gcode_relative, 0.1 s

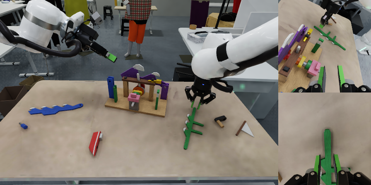R 479 -290 58, 0 1 -100, -42 -91 -1, 26. L 532 99 273, -25 -85 -46, -85 -4 53, 25. Camera -75 5 557, 79 -3 -61, -2 -100 2

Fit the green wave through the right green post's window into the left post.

T1 G91 G1 X0.0 Y-0.3 Z-0.1 A0.0 B0.0 C0.0 S26.5
T2 G91 G1 X-7.3 Y-2.1 Z4.8 A1.9 B1.9 C1.3 S24.2
